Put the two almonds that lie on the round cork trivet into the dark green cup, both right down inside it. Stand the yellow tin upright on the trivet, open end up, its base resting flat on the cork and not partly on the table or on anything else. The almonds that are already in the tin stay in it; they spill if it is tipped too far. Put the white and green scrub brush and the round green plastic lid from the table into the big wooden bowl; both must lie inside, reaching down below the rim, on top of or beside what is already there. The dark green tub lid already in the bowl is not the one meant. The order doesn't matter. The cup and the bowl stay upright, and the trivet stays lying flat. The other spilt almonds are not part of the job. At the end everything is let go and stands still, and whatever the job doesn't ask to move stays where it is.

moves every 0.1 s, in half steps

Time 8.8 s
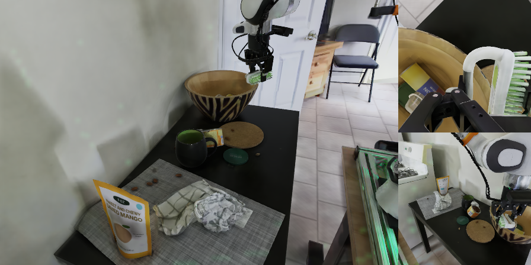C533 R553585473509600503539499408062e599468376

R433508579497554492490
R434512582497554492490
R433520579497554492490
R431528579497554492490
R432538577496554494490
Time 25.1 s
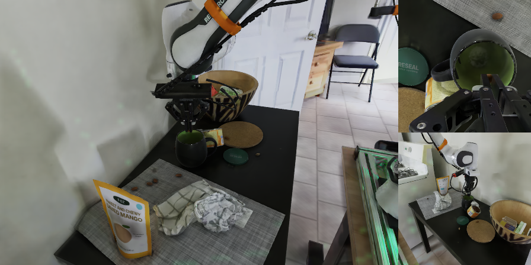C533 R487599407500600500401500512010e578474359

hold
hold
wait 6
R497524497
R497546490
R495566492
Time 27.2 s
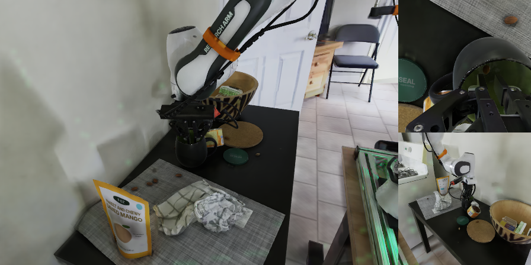C533 R489613406500600501401500513019e572478359

R487510506
R497474507501498498500
R509438505504498495500
R517410511500500494500
R528390515497504490500
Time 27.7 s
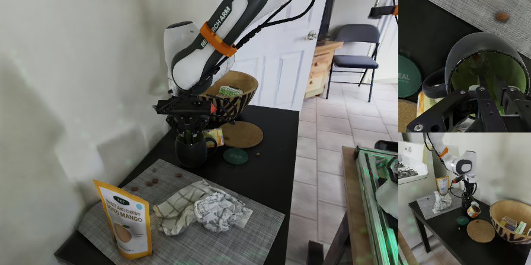C533 R487608408499600501401499513017e573478360

R544400530490510492500
R558418544484514492500
R571452555482518491540
R575478561480520490540
R559490542486514492540
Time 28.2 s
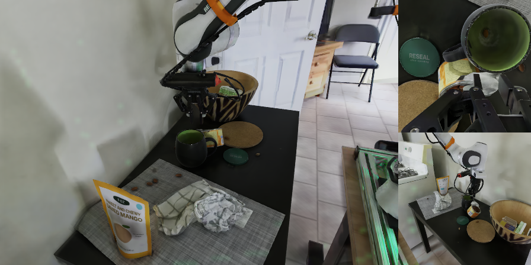C533 R494598418501600493403503523033e578474363

R545508528488510493540
R534520517490508494540
R529528513491506495540
R524522509493504495535
R518522505495502496526
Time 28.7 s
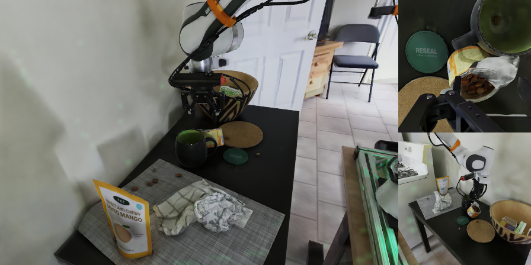C533 R500603423502599488404505528076e578476366

R511518498497500497517
R508518497499500497509
R507518498
R507518498
R507518498
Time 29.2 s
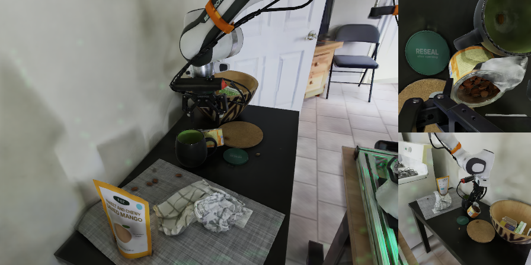C533 R501606423503599487404506528089e576477367

R507518498
R508514497
R506508496
R506502496
R506498496
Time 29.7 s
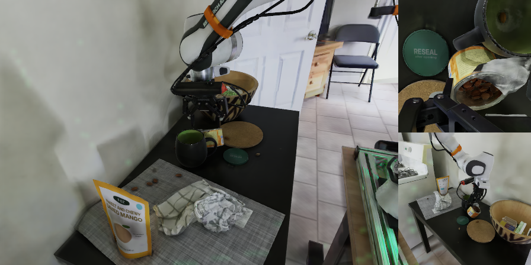C533 R501609423503599487404507528089e575478367

R506496496
R506496496
R506496496
R506496496
R506496496
R506496496
R506496496
R505496498
R503496497
R503496497
R501496498
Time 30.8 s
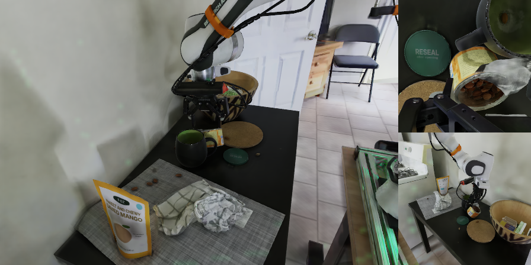C533 R501609423503599487404507528089e575478367

hold
hold
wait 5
R504516501498494489500
R507530498496490477500
R511544500496488473500
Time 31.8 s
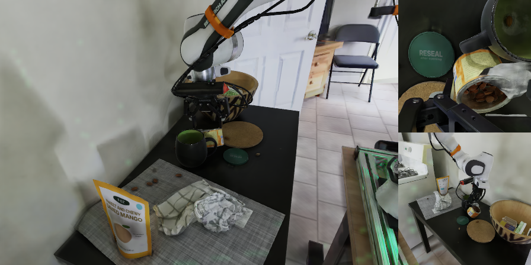C533 R503610421506599486404510526089e574478367

R507556509496488471500
R504562519498492478500
R501566524498494482500
R503562527499496487500
R504556527499498491500
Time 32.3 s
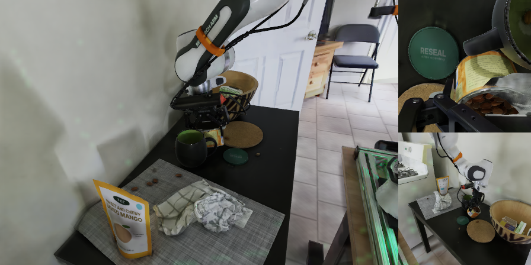C533 R505619422516598486404519522089e568485368

R503546527498498493500
R500538523
R495526519
R492518514
R489512511500500500460
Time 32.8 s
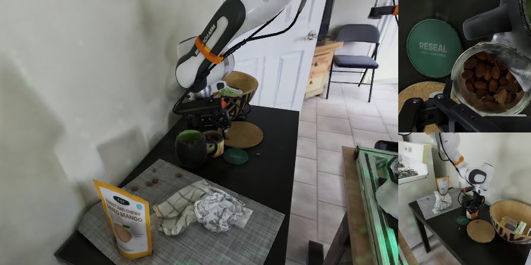C533 R507624423518597485405521522089e566487370

R489510511500500500460
R492506510500500500460e496510511
R493506508500500500460
R491490507496500500460
R487474506492502499490
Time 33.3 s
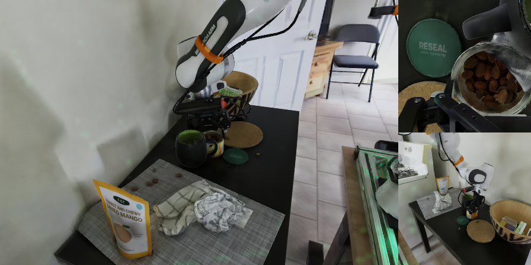C533 R506623424518597486405521522087e566487370

R489460513496500500490
R494450517498498499490
R499456513
R503468508
R507480503
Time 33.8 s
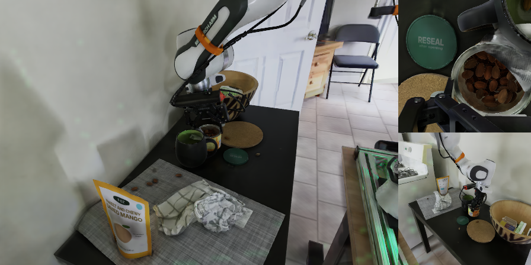C533 R504618426516598486404518522087e568486370

R508488501498498495490
R510492502498498495490
R510492502498498495490
R506492500
R502492501
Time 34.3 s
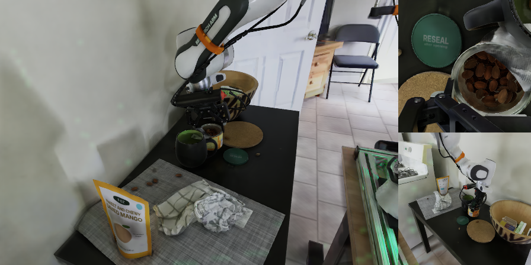C533 R506617426518597486404520521087e568485370

R497494501
R496496500
R496500499
R496502499
R499502497
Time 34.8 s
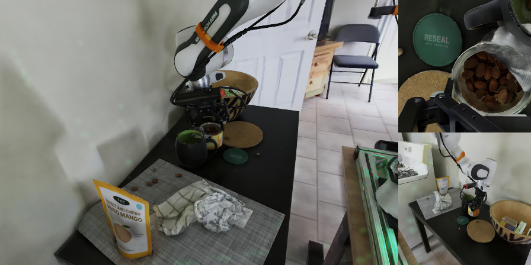C533 R506617426518597485404521520087e568485370

R498502499
hold
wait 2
R522494510501496498490
R544484519501490498490
R568478524501480498490
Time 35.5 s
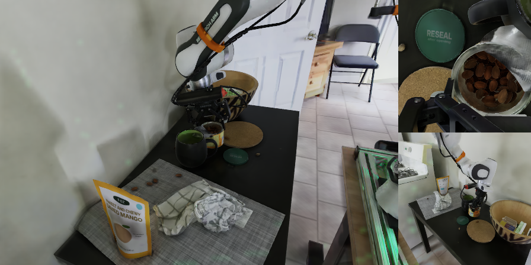C533 R508616428519597487404522518087e569484371

R585474524498472499490
R597474522498466499490
R600478519499462502490
R602486518500460504490
R600494519503458510490
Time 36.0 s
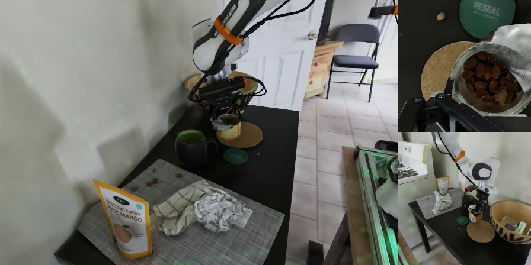C533 R524612434524597490403524499087e575479372

R598502523503458510490
R593508525502458507490
R567508515502470505490
R544522519502476505490
R526532521502480505490
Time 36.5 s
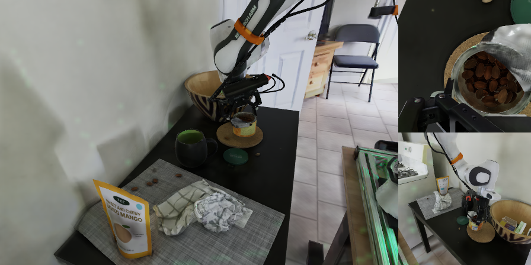C533 R537614439525597495405523481087e581475372

R517534522502484505490
R508540518502490505490
R498544512500494504490
R491542507500496506490
R490538505500496506490
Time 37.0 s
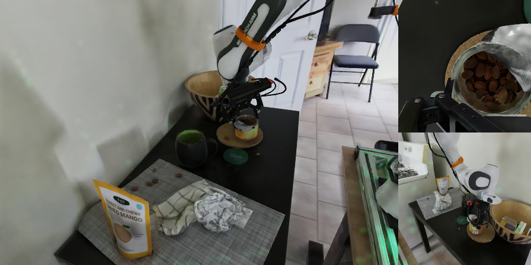C533 R539618440525597495406523477087e580477374

R489530506500498506490
R488526508500498506490
R488522510500498506490
R488522510502498507490
R487520512502498507490
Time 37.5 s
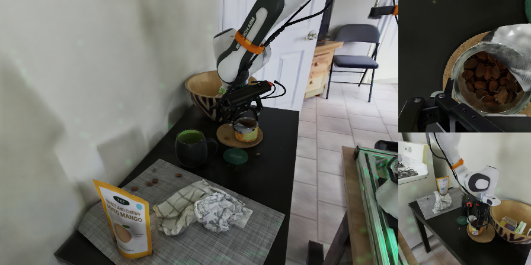C533 R539620440525597495406523476087e579478374

R488520508500498506490
R489518506
R488514508500500506514
R488508508
R494504510501500503500
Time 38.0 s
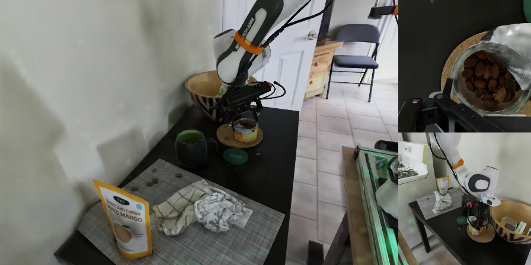C533 R539621440524597495405522476089e578478374

R502502511503498499500
R505502510
R505504508
R505504508
R506504507
R504504506
R504504506
R504504506
R502504505
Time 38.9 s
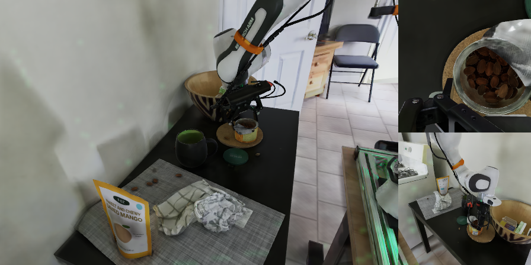C533 R539621441524597496406523476089e578478374

R501504503
R499504502
hold
hold
hold
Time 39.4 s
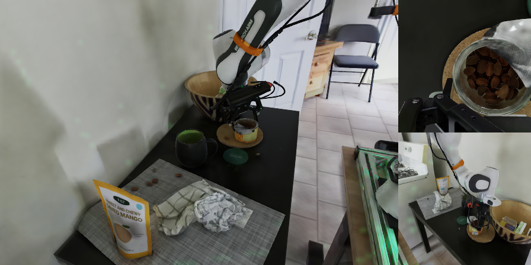C533 R539621441525597496406523476089e577478374

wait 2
R497486492
R496474481
R496460477501500503500
R498446471
R502432467
R507426460
